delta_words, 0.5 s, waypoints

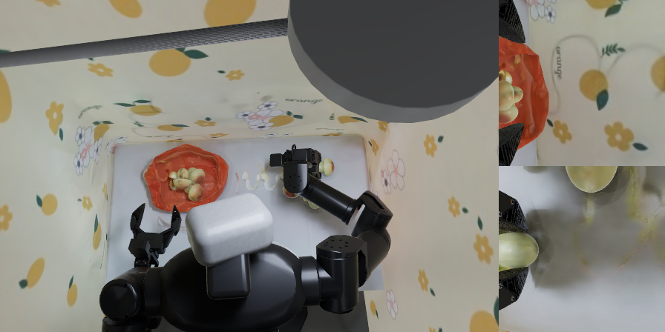R 258 1358 426, 41 90 13, 3 -16 99, 42. L -301 1145 243, 6 26 96, 100 1 -6, 92. Camera 1377, -1 95 30, 100 1 0

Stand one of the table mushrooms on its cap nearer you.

R right 2 up 25 near 9 tipaway 0 close 15
